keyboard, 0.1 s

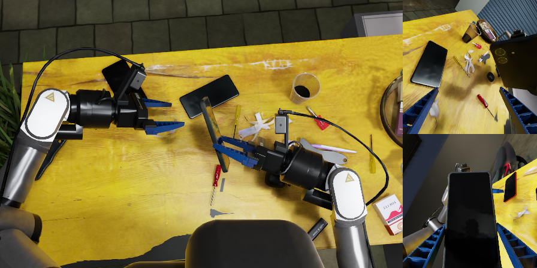R 43 834 196, -95 -2 33, 14 89 44, 82. L -71 873 278, 92 38 10, 35 -65 -68, 100. Camera 1005, 0 97 25, 100 0 0

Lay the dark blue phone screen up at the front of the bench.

R> a9 f7 s7 i3 q2 l4 x40 L> a6 f5 w11 i3 e1 j5
